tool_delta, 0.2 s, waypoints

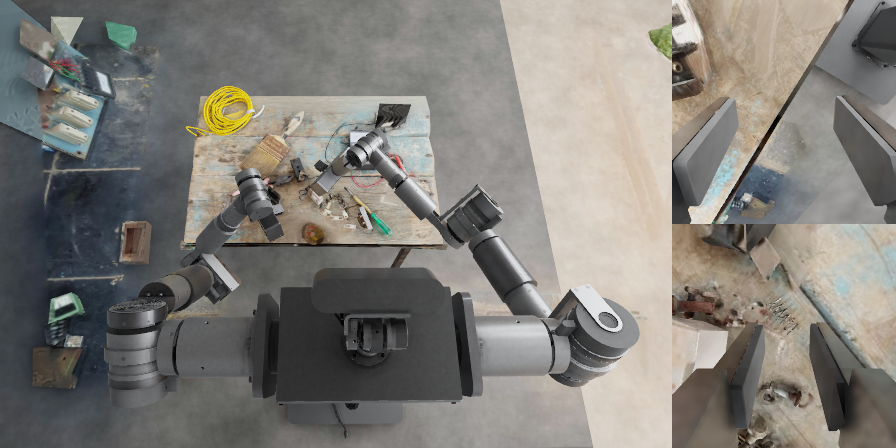R -31 1168 594, -31 92 25, 62 0 79, 21. L -186 1095 404, 1 100 -1, 51 -1 -86, 44. Camera 1203, 1 94 35, 100 -1 0

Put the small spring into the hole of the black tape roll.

R501505498509496477499 L500500500500500500501
